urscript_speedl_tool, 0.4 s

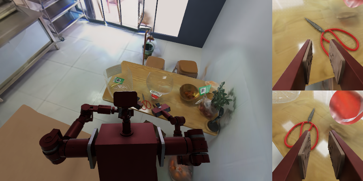R 187 1137 601, -36 55 76, 90 0 43, 20. L 37 1138 641, 39 72 57, 82 0 -57, 19. Camera 1237, 1 83 56, 100 -1 0

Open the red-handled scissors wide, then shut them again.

halt
